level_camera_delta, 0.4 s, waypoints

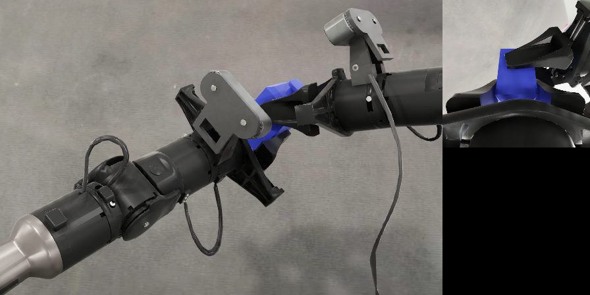R 72 531 332, -80 56 20, -56 -61 -56, 45. L 54 555 326, 66 42 62, -63 -15 77, 45. Camera 803, 0 88 47, 100 0 0

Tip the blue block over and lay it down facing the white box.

R501519498487501517455 L500510499489503515455
